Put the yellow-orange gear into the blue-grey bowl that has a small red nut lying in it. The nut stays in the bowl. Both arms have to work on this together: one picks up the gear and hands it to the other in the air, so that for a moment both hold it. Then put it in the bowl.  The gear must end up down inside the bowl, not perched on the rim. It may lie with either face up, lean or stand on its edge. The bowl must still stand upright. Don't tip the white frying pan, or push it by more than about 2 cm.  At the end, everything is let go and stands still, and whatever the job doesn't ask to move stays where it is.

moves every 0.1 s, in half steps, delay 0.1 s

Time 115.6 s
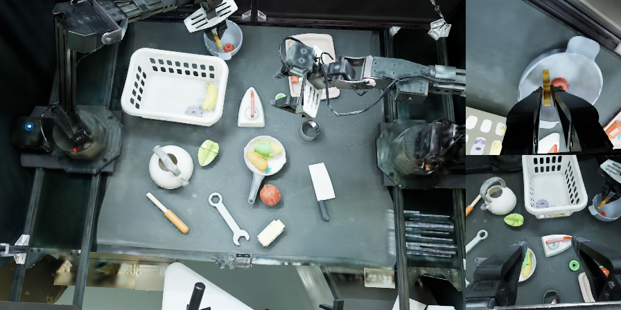C574 R524684342426565517522499598059 L490737410509599505589490543009

L502520494
L502518494
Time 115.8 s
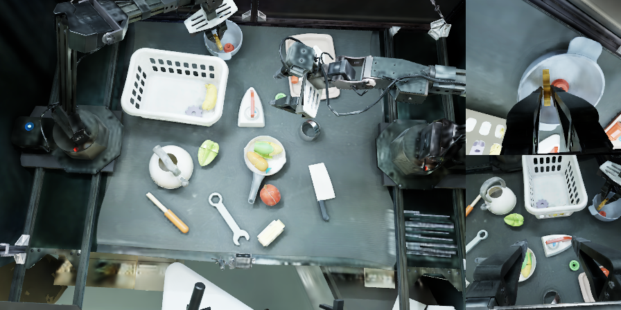C574 R524684342426565517522499598059 L490738410509599505589490543009

L500514494
L500500500500500500492
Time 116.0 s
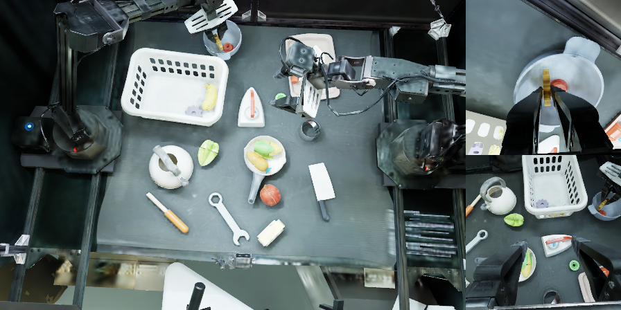C574 R524684342426565517522499598059 L491738411509599505589489543009

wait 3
L500502498500500500514
L500500498500500500514
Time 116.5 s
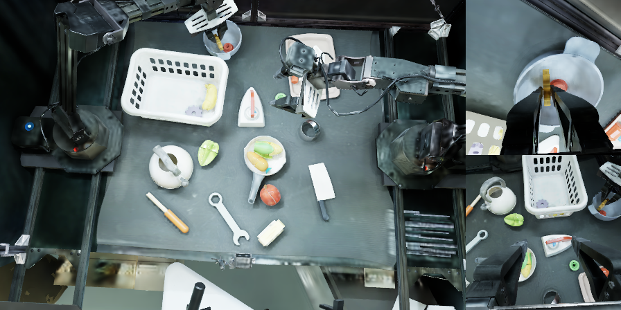C574 R524684342426565517522499598059 L491738411510599506589489543010

L500500500500500500511
hold
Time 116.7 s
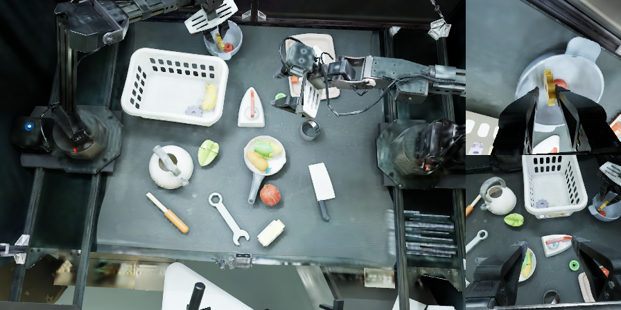C574 R524684342426565517522499598059 L491738411510599506589489543020

hold
hold
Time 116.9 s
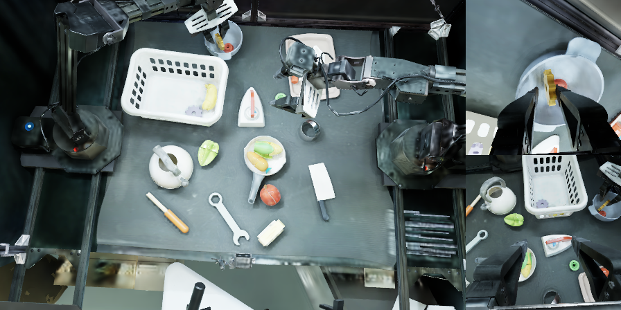C574 R524684342426565517522499598059 L491738411510599506589489543021

hold
L498484498
L496466496
L492428496
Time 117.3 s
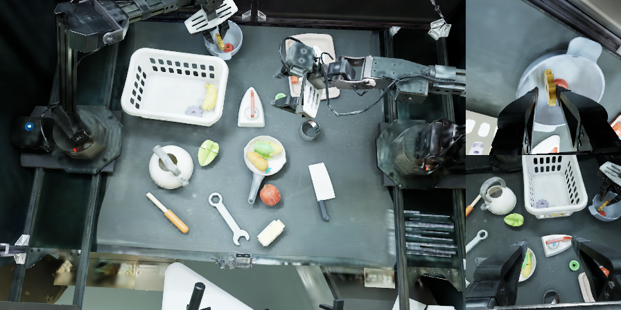C574 R524684342426565517522499598059 L490738410509600505590490543021

L494392498
L488374499506500496505
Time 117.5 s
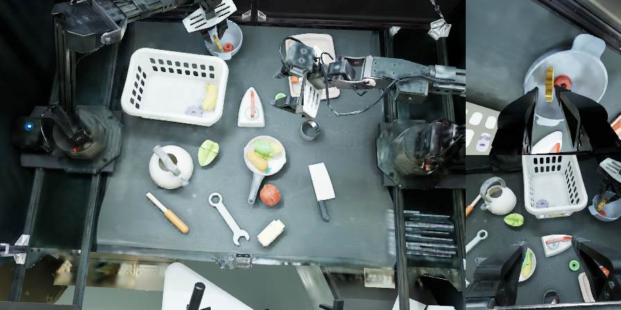C574 R524684342426565517522499598059 L489734409507600503590492543021

L480372495506500494505
L467380488504500496511
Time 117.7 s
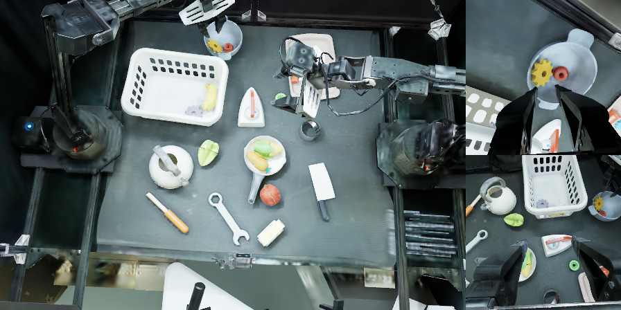C574 R524684342426565517522499598059 L487725408507600504590492543024

L457384486504500496508
L449392482504500496510
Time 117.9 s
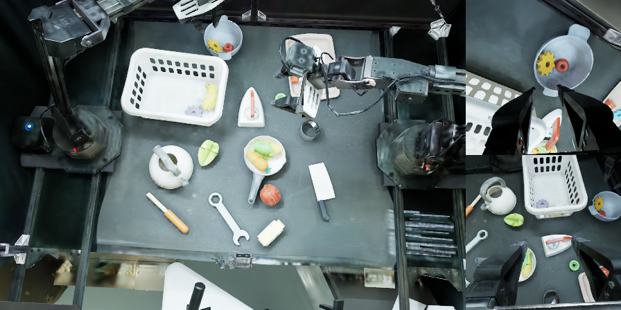C574 R524684342426565517522499598059 L484716406507600504590492543031

L439400479504498496507
L455436484
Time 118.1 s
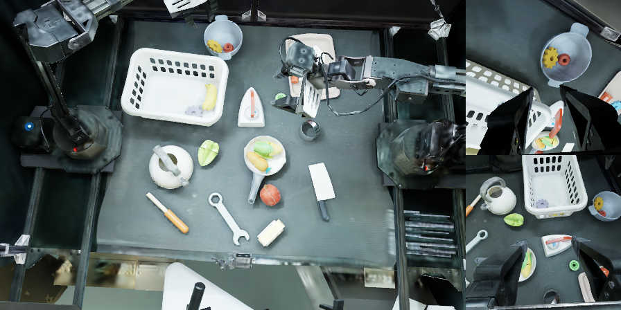C574 R524684342426565517522499598059 L480707404508600505590491543037

L478468493
L492488500
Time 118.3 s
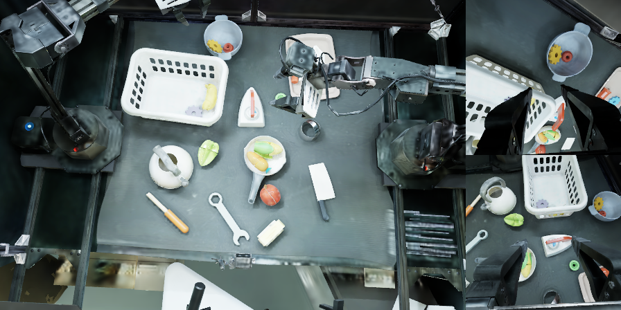C574 R524684342426565517522499598059 L477702403509599505589490544039

L494490502
L494492502
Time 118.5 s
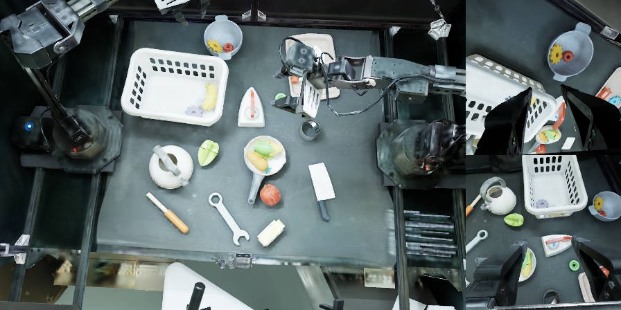C574 R524684342426565517522499598059 L476702403509599505589490544039

L494492502
L496492502
L498494504
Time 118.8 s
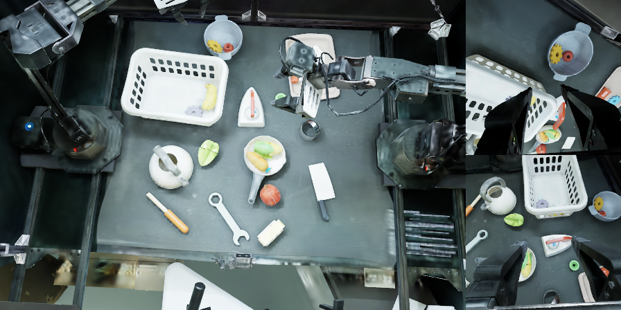C574 R524684342426565517522499598059 L476701403509599505589489544039

hold
hold
